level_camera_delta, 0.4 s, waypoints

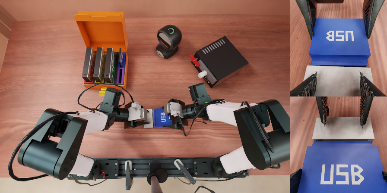R 75 761 153, -81 58 -7, -6 3 100, 82. L -10 752 151, 85 52 1, 3 -2 -100, 50. Camera 787, -2 95 31, 100 2 0

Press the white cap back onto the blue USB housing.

R500500500500501499459 L472496499501498503501
